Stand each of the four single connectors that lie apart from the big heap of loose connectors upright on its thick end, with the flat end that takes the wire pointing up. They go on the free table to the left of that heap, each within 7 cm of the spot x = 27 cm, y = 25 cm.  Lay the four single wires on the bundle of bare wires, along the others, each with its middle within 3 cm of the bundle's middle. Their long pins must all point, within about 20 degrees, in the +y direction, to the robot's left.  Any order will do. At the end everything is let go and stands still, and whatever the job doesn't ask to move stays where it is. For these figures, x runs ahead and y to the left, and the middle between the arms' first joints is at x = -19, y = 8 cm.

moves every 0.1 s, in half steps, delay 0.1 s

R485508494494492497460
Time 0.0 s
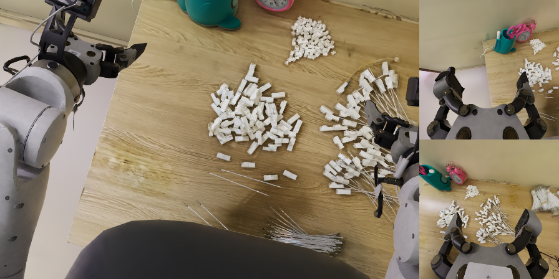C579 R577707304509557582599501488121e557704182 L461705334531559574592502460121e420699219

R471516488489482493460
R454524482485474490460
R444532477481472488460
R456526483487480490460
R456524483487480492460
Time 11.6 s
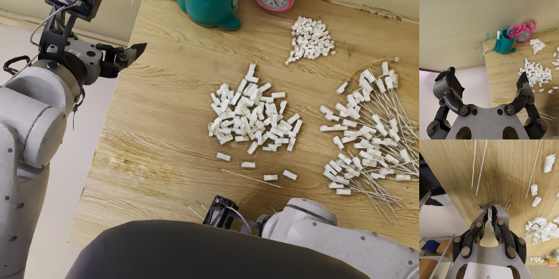C579 R523752254491600504544500590007e599674220 L461705334531559574592502460121e420699219

R450496510502508500500
R453500508502508500500
R452506510500514500500
R442506509500512502500e457506541
R455506509500510500500e463494540
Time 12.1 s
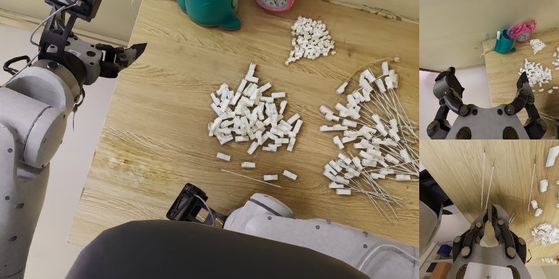C579 R510753256492600505555500583007e589678229 L461705334531559574592502460121e420699219

R467502510502506498500
R479500508
R485506504502504500500
R488510503500506500500e489488521
R486512500500506502500e489484525
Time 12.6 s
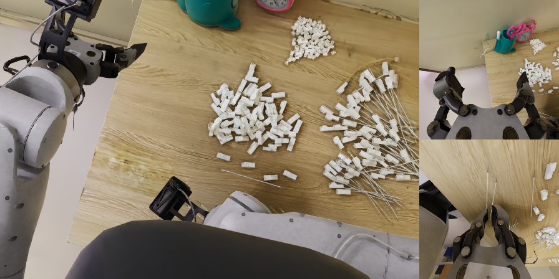C579 R503755257492600506560500580007e583678234 L461705334531559574592502460121e420699219

R491508509502504500500
R491508507500504498500
R489508505500506500500
R490508501
R494506499e495490511
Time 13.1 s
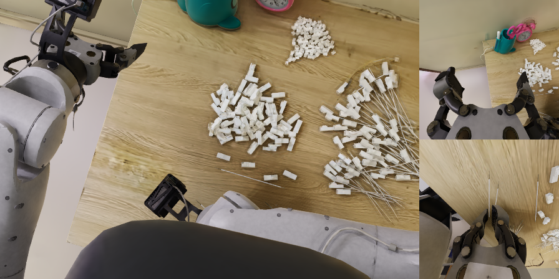C579 R501757258492600506564500577007e580677237 L461705334531559574592502460121e420699219

Re496488514
R502498504
R502498504
hold
hold
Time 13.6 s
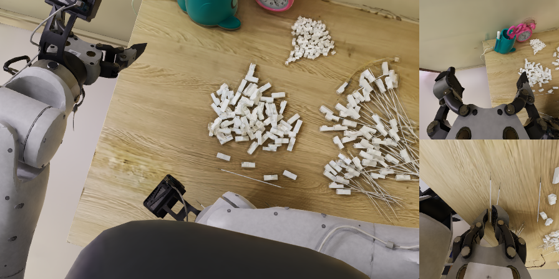C579 R500758258492599506564500577007e580676239 L461705334531559574592502460121e420699219

R500508502
R500520502
R500524498
R500520496
R498514496
R498510496
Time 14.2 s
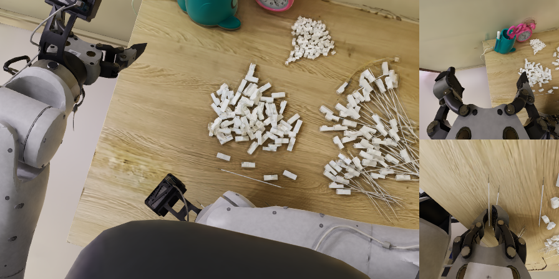C579 R500761259492599507565500576007e579677238 L461705334531559574592502460121e420699219

R498508496e495492509
R500506498e497492510
R502502502500502498492
R502502500500502498492
hold
